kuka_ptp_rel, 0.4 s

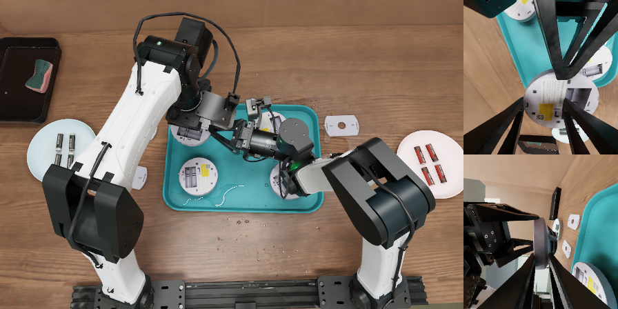R joints 29 120 44 74 -45 82, 351 74 147, 28 96 -1, 12 -5 -99, 21. L joints -20 114 105 -74 -1 87, 385 116 164, 13 -3 -99, -95 28 -13, 53. Camera 63 35 809, 33 0 -94, -3 -100 -1

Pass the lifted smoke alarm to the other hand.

R: PTP_REL {A1 0.27, A2 0.34, A3 0.41, A4 0.13, A5 0.30, A6 -0.03}
R: GRIP(31.7)
L: PTP_REL {A1 0.00, A2 0.00, A3 0.00, A4 -0.03, A5 0.63, A6 0.01}
L: GRIP(12.3)
